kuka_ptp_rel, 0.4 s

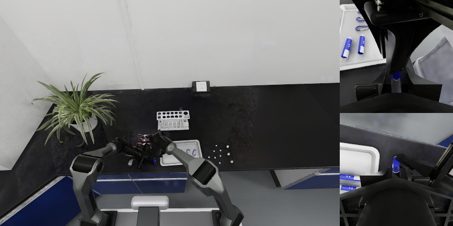R joints 46 123 -102 9 67 29, 301 56 86, 2 19 -98, -24 95 18, 12. L joints -11 117 -62 -60 62 -52, 295 71 44, -17 -75 -64, -98 17 7, 12. Camera -56 -58 921, 63 2 -77, 0 -100 -3

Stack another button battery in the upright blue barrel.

R: PTP_REL {A1 -0.76, A2 -2.84, A3 1.27, A4 -0.33, A5 -0.50, A6 0.33}
R: GRIP(13.2)
L: GRIP(0.0)
